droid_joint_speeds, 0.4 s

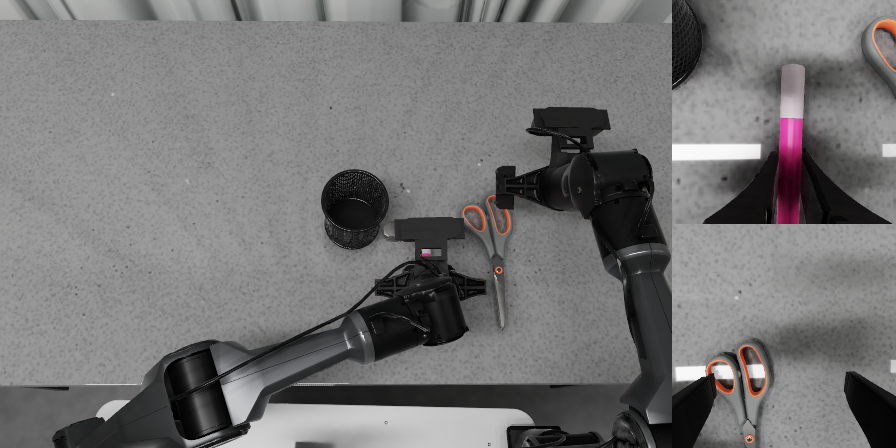R joints 3 87 -73 0 64 1, 348 -294 96, 29 0 -96, -2 -100 0, 99. L joints -69 127 -113 21 67 -77, 243 -144 18, 36 -11 -93, -2 -99 11, 15. Camera 53 -1 835, 32 -1 -95, -1 -100 1

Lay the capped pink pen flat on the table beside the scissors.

[0.00, 0.00, 0.00, 0.00, 0.00, 0.00, 0.00, 0.00, -0.01, 0.05, 0.00, -0.04, 0.03, 0.68]
